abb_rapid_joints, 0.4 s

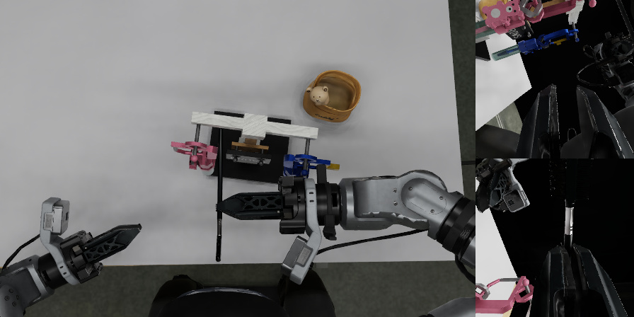R joints -66 -76 71 -24 -14 -38 -15, 187 14 297, -1 100 -5, 14 5 99, 5. L joints 14 42 23 -6 -69 66 -67, 168 143 170, 42 -90 8, -29 -4 96, 16. Camera 109 0 1028, 18 0 -98, -1 -100 0
T_ROB_R: MoveAbsJ [-65.7,-76.2,70.8,-24.3,-13.7,-38.0,-15.3], vmax, fine, tool0;
T_ROB_R: g_MoveTo 4.6;
T_ROB_L: MoveAbsJ [14.3,41.8,22.7,-6.3,-69.1,66.3,-66.8], vmax, fine, tool0;
T_ROB_L: g_MoveTo 15.5;

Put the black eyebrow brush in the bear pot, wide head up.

T_ROB_R: MoveAbsJ [-55.2,-82.1,65.4,-22.3,-10.5,-29.3,-38.9], vmax, fine, tool0;
T_ROB_R: g_MoveTo 0.0;
T_ROB_L: MoveAbsJ [14.4,41.9,22.7,-6.1,-68.8,66.3,-66.8], vmax, fine, tool0;
T_ROB_L: g_MoveTo 15.8;
